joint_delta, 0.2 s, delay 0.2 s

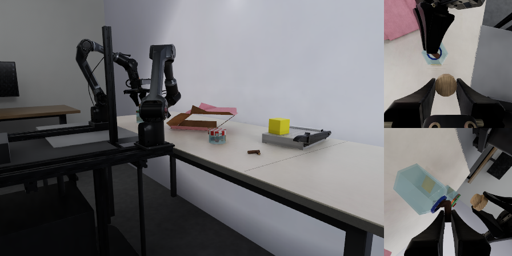R joints 46 118 -56 -66 -48 -92, 226 131 100, -1 91 -42, -58 34 74, 11. L joints -6 69 -38 -24 60 86, 185 199 139, 5 -34 -94, -99 -15 0, 33. Camera -471 -1174 271, 58 79 -18, 80 -60 -1

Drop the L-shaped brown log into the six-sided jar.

R525470513520587445490 L500500500500500500467
